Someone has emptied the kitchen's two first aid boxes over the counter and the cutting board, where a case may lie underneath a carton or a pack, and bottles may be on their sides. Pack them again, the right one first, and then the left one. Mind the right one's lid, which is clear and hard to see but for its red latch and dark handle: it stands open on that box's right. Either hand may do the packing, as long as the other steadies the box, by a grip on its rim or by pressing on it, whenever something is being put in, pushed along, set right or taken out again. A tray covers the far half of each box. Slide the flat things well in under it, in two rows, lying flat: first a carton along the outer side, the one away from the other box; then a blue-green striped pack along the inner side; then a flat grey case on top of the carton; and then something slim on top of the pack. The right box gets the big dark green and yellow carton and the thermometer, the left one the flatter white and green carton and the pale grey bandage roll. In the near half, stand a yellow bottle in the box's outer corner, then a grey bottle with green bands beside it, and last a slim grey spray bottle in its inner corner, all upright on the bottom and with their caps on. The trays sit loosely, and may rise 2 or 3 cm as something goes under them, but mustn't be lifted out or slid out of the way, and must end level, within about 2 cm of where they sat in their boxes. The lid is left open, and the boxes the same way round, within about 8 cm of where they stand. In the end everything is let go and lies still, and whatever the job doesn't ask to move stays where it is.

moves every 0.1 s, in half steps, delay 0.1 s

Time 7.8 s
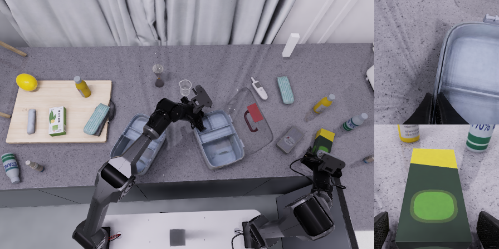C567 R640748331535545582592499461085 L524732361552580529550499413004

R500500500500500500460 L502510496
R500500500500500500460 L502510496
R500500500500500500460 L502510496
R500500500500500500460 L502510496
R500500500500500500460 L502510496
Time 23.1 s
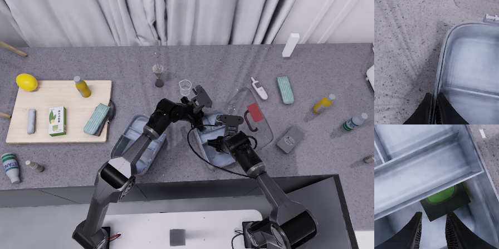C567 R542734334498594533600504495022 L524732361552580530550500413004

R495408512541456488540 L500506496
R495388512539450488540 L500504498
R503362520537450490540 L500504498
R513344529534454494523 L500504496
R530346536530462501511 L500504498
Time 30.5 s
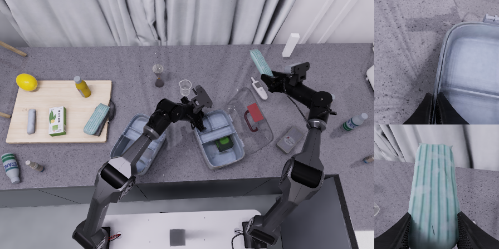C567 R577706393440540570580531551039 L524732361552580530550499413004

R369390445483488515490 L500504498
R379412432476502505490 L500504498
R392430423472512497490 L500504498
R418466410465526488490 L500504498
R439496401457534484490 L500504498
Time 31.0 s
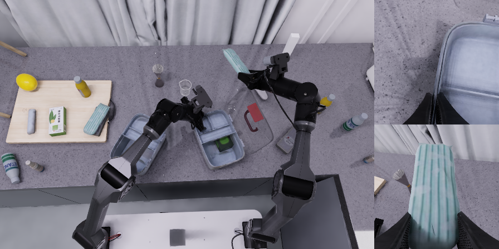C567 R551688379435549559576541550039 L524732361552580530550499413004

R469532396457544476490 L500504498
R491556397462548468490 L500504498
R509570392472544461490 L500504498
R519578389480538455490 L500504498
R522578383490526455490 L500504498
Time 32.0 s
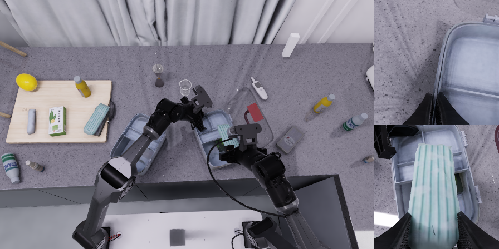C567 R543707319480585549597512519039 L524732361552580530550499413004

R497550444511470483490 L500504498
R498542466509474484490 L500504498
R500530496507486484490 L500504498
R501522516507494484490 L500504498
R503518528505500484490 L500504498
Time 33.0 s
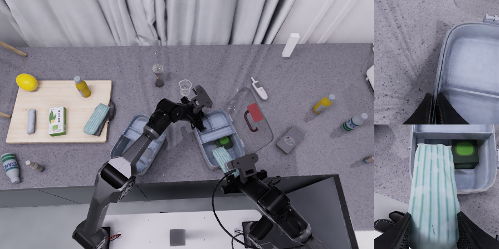C567 R543713303475584549592505538039 L524732361552580530550499413004

R497506518 L500504498
R493500512 L500504498
R494498506 L500504498
R496496504 L500504498
R498498500 L500504498
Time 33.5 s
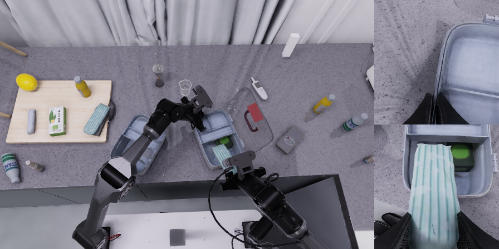C567 R543715306478584550593502537039 L524732361552580530550499413004

L500504498
L500504498
R492516510490502496490 L500504498
R483534521480504491490 L500504498
R476548535476506491490 L500504498
R470550541478504493490 L500504498
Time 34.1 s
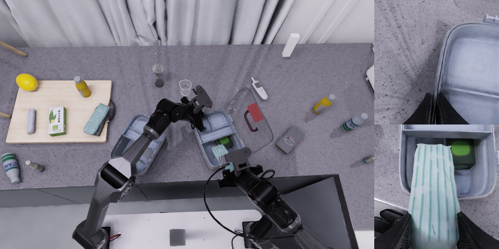C567 R542719308483587545594501535039 L524732361552580530550499413004

R472544547488500499490 L500504498
R474540549498496502490 L500504498
R477538551504494506490 L500504498
R483540551508494506490 L500504498
R485542551509492512490 L500504498
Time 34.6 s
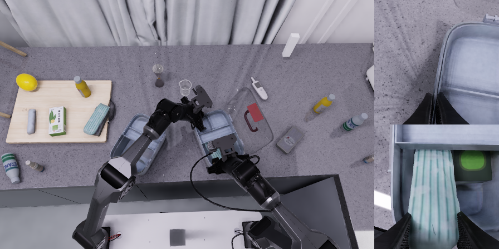C567 R536730319485590540594500535039 L524732361552580530550499413004

R485540553511492517490 L500504498
R484530545511496523490 L500504498
R482522537511500527490 L500504498
R483510529507506530490 L500504498
R483504523504512532490 L500504498
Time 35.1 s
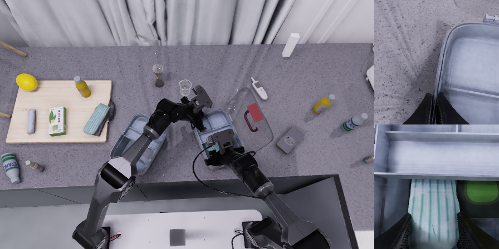C567 R534739329475586544592507538039 L524732361552580530550499413004

R483498519502516534490 L500504498
R483494517502520536490 L500504498
R485490515500522536490 L500504498
R489490513500522534490 L500504498
R492488510501516524490 L500504498
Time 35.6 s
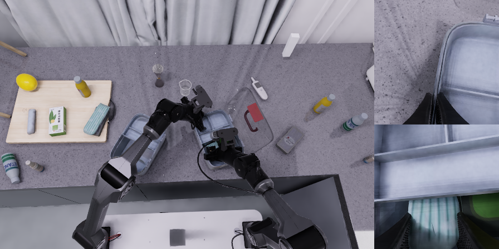C567 R532742333465580548593525527039 L524732361552580530550499413004

R494486506501510516490 L500504498
R496484504502506510490 L500504498
R498484502502504508490 L500504498
R498482502504504508490 L500504498
R498482502504504508490 L500504498
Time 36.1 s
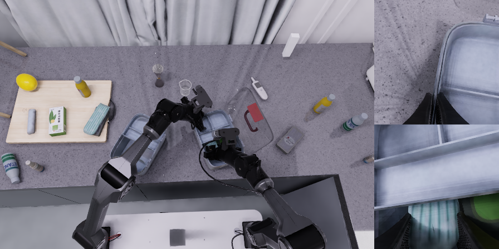C567 R531743334462579548593530523039 L524732361552580530550499413004

R498484500504502506490 L500504498
R498486500504502504490 L500504498
R498486500 L500504498
R498488500 L500504498
R498490502 L500504498
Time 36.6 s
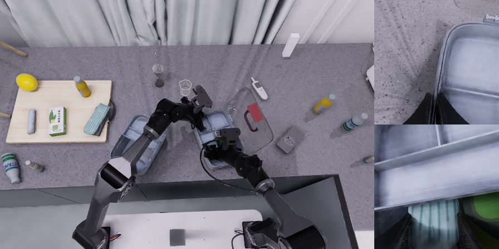C567 R531742334461578549592532522039 L524732361552580530550499413004

R498494502 L500504498
L500504498
L500504498
R498498500500500500517 L500504498
R498498500500498500517 L500504498
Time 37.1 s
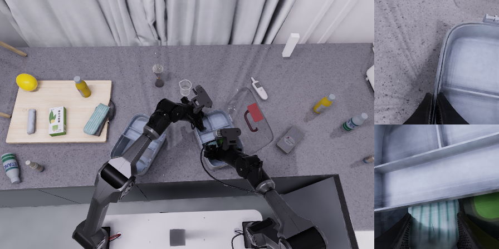C567 R531741334461578549592533521040 L524732361552580530550499413004

R500498500500498500514 L500504498
R500508498 L500504498
R500510498 L500504498
R500508498 L500504498
R501492488 L500504498
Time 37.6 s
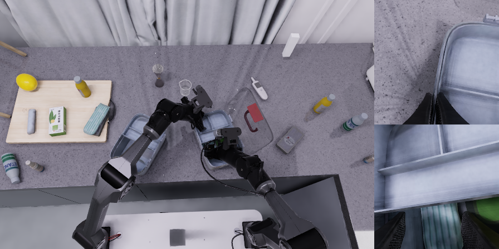C567 R531740334460576551592533522053 L524732361552580530550500413005

R501476480496500496500 L500504498
R503458476498502494500 L500504498
R507444476502502492500 L500504498
R511446483509498486500 L500504498
R513452489513496483500 L500504498
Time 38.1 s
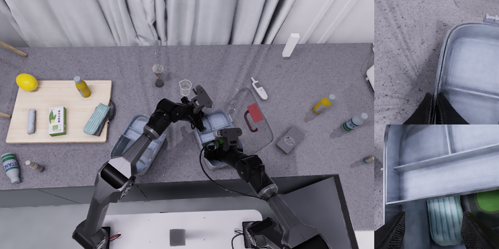C567 R531734331463578551593530523054 L524732361552580530550500413004

R514456493519488473500 L500504498
R516456497524480463500 L500504498
R520446499528480463532 L500504498
R522438501532482468532 L500504498
R532404502540498500519 L500504498
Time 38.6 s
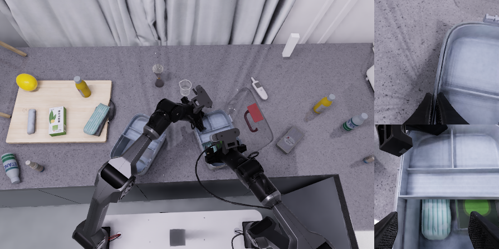C567 R533725330471576557593508537075 L524732361552580530550500413005

R542374504547510528500 L500504498
R552356503551524557500 L500504498
R554358503550532575500 L500504498
R558372501544538582500 L500504498
R564380501542540586500 L500504498
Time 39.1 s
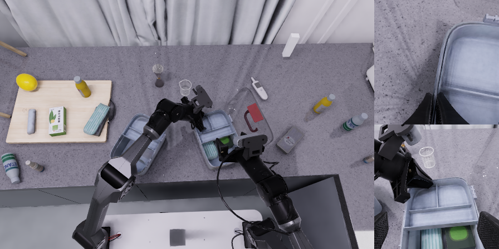C567 R542700329463546581593524529086 L524732361552580530550500413004

R572392500540540586500 L500504498
R580402500538542584500 L500504498
R588416500532542584500 L500504498
R596428501528544581500 L500504498
R606448499524544579500 L500504498
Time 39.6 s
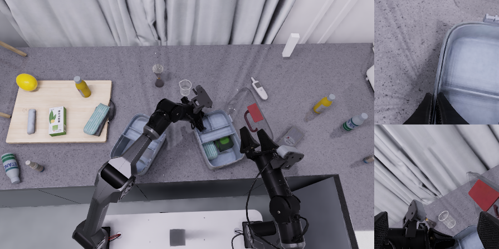C567 R556680328474504596571568517086 L524732361552580530550500413004

R614464500520546579500 L500504498
R626494504510552577500 L500504498
R634520509504554574500 L500504498
R618538512497548556500 L500504498
R589558514486542539500 L500504498
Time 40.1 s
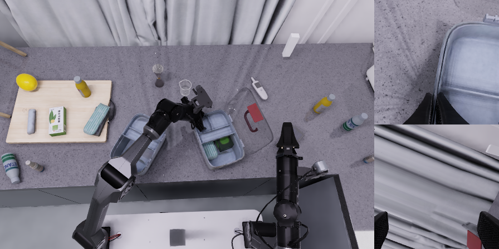C567 R580674326511486598531595510086 L524732361552580530550500413004

R591590524470546533500 L500504498
R594632535449548512500 L500504498
R592658541434546495500 L500504498
R566664541421528470500 L500504498
R546664542414512458500 L500504498
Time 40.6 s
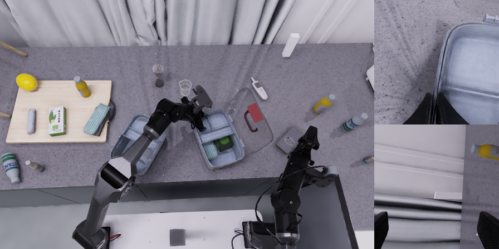C567 R602693328550512586511597480086 L524732361552580530550500413004

R522656539410492448500 L500504498
R504652534409480445500 L500504498
R487634529411464444500 L500504498
R475622525411454442500 L500504498
R467600522421448446500 L500504498
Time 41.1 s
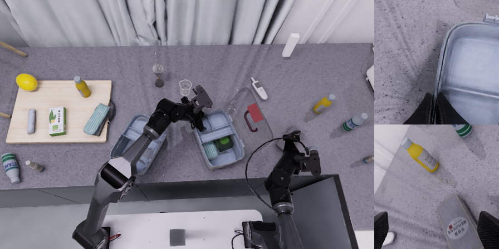C567 R608723332558543569539560430086 L524732361552580530550500413004

R465588518430448451500 L500504498
R469568515446454461500 L500504498
R475554513457460470500 L500504498
R481534513475472481500 L500504498
R481520513487478489500 L500504498
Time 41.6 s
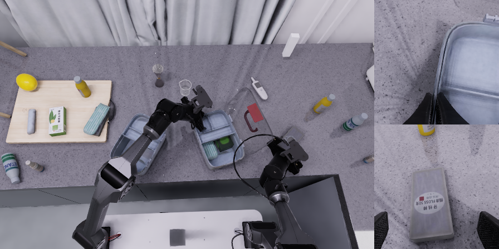C567 R604737333555555563566517427086 L524732361552580530550500413004

R483512513492482494500 L500504498
R485510513494484496500 L500504498
R485508513496486496500 L500504498
R485508513498486498500 L500504498
R485508511498488498500 L500504498
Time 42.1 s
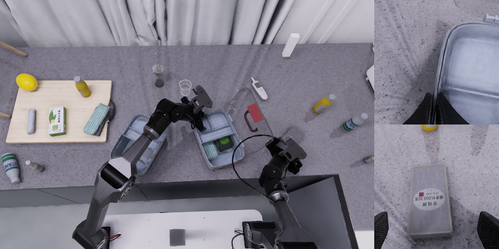C567 R604738333554556563570512429086 L524732361552580530550500413004

R490506509498492500500 L500504498
R496502506 L500504498
L500504498
L500504498
L500504498
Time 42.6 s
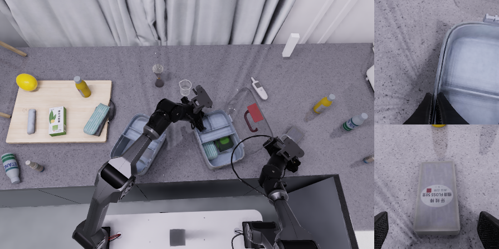C567 R602739335551557564573511432086 L524732361552580530550500413004

L500504498
R509522510492502496500 L500504498
R519546519484504493500 L500504498
R525556525482504491500 L500504498
R529552525484504491500 L500504498
R521528517492504494500 L500504498
R516506509498504496500 L500504498
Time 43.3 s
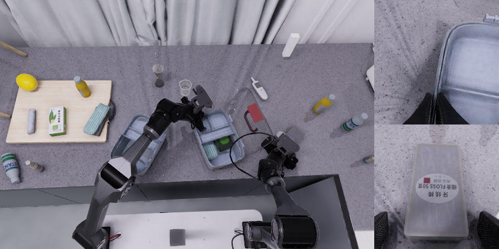C567 R604750338553563557573500432086 L524732361552580530550500413004

R510490504 L500504498
R510490500 L500504498
R508490498 L500504498
R508490498 L500504498
R508492498 L500504498
R508492498 L500504498
R506492498 L500504498
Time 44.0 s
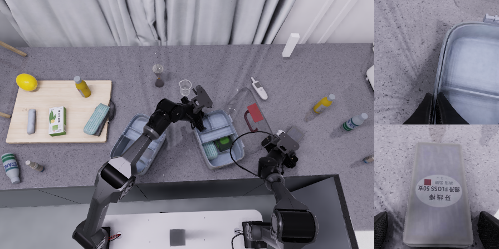C567 R605751339554563556573499432086 L524732361552580530550500413004

R504494498 L500504498
R504494498 L500504498
L500504498
L500504498
L500504498
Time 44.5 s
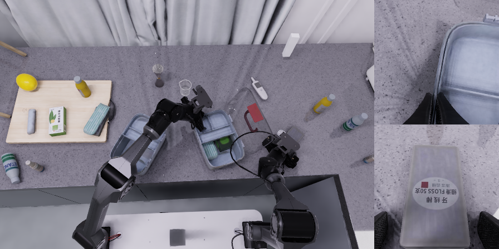C567 R606751339555562556572499431086 L524732361552580530550500413004

R500498500502500500460 L500504498
R500498500502500500460 L500504498
R500500500500500500460 L500504498
R500500500500500500460 L500504498
R500500500500500500460 L500504498
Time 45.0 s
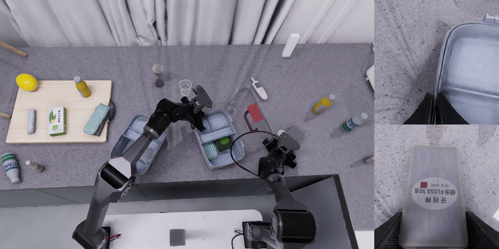C567 R606751339555562556572499431057 L524732361552580530550500413004

R500500500500500500460 L500504498
R502478498502502498490 L500504498
R504456496504504496490 L500504498
R519410489520518491490 L500504498
R531376483535532488490 L500504498
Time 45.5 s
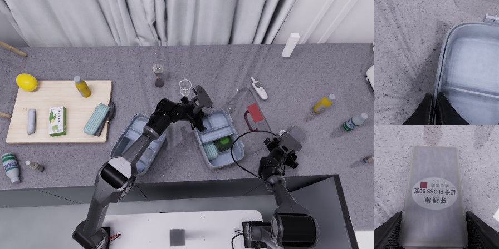C567 R607745338558559556569501428057 L524732361552580530550500413004

R529348479555540491490 L500504498
R523336479566542497490 L500504498
R499334484579528514490 L500504498
R479334489589514524490 L500504498
R444342501583482526490 L500504498
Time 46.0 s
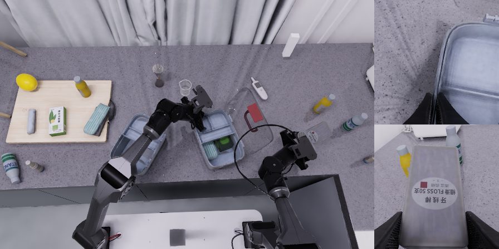C567 R611715333573536559549533419057 L524732361552580530550500413004

R419350512573456520490 L500504498
R399370527543432486490 L500504498
R382384542520418453490 L500504498
R369410550502414426490 L500504498
R363434549490414411490 L500504498
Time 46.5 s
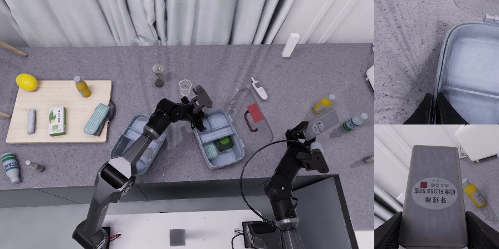C567 R599687333553508585564562454057 L524732361552580530550500413004

R362468543481418407490 L500504498
R360492537475420407490 L500504498
R365516525468424418490 L500504498
R375526514463430432490 L500504498
R390534499454436454490 L500504498
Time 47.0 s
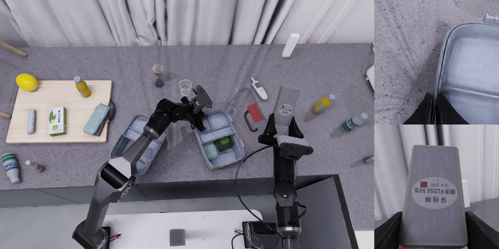C567 R574681338503502600600508497057 L524732361552580530550500413004

R404544489445444469490 L500504498
R423562476431456487490 L500504498
R436572467422466498490 L500504498
R450598450408482501490 L500504498
R459618436400492501490 L500504498
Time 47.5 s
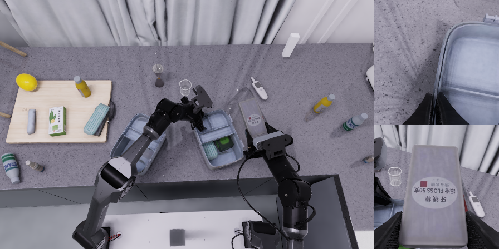C567 R558690331474545585594490534057 L524732361552580530550500413004

R471622431408500493490 L500504498
R479620429421504486490 L500504498
R487596447445504485490 L500504498
R490578461463502486490 L500504498
R487554481476500493490 L500504498
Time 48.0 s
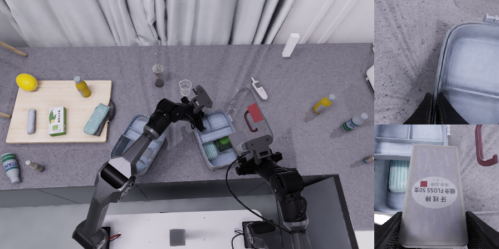C567 R555710316482583552593498536057 L524732361552580530550500413004

R484536493484500499490 L500504498
R486524501488500503490 L500504498
R484522501490498504490 L500504498
R484522501490498504490 L500504498
R484520503490498504490 L500504498
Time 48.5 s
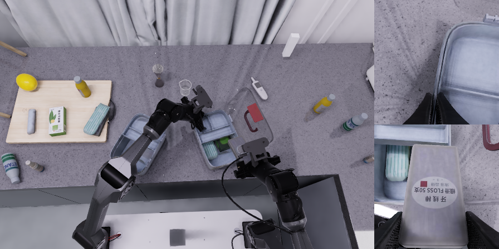C567 R556714314485586549593496535057 L524732361552580530550500413004

R486516503492498504490 L500504498
R490512502494498504490 L500504498
R492506500 L500504498
R496502500 L500504498
L500504498
